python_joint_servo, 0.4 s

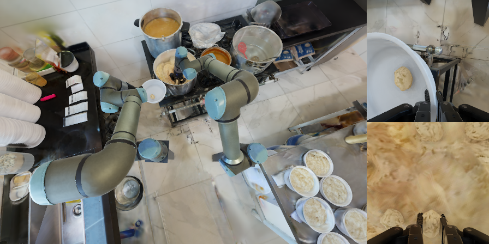R joints 118 -49 79 -121 -80 -133, 551 190 28, -7 15 -99, -31 -94 -12, 24. L joints 102 -104 133 -127 -114 -16, 358 405 158, 20 -36 -91, -40 82 -41, 9. Camera -70 92 971, 29 3 -96, 4 -100 -2
right.servo_j([2.055, -0.861, 1.383, -2.114, -1.402, -2.325])
right.gripper.move(0.024)
left.servo_j([1.780, -1.809, 2.318, -2.217, -1.990, -0.274])
left.gripper.move(0.009)

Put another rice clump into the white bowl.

right.servo_j([2.139, -0.914, 1.200, -1.888, -1.423, -1.967])
left.gripper.move(0.008)
